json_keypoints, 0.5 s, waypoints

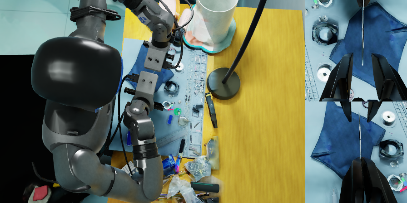R 138 124 69, 15 72 -68, 98 -21 0, 2. L 152 193 70, -9 -35 -93, -98 21 2, 23. Camera 165 -155 915, -2 27 -96, 100 6 0
{"right": {"points": [119.5, 37.8, 149.9, 127.3, 126.7, 68.8, 148.4, 122.2, 68.8]}, "left": {"points": [163.4, 235.0, 181.9, 131.4, 197.8, 70.3, 173.0, 188.7, 69.5]}}

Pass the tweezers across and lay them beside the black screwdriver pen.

{"right": {"points": [118.6, 38.4, 151.2, 127.8, 126.4, 69.5, 147.3, 122.0, 69.5]}, "left": {"points": [163.0, 235.3, 179.9, 142.2, 195.9, 68.0, 161.7, 191.7, 67.6]}}
